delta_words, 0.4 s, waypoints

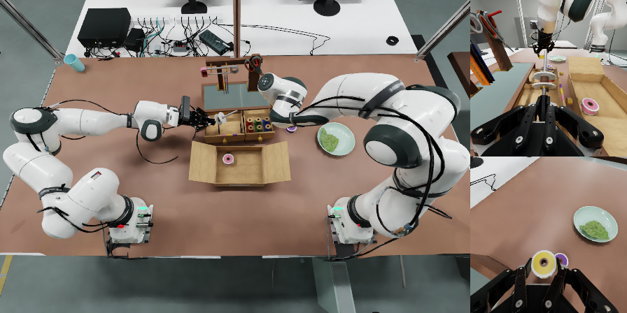R 268 904 613, 47 85 22, 47 -3 -88, 57. L -126 899 542, 90 43 7, 7 0 -100, 18. Camera 1027, -1 93 37, 100 1 0

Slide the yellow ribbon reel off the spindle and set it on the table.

R right 36 down 38 away 59 tipaway 8 ccw 5 tipright 10 close 40 L left 1 away 1 tipaway 0 close 17
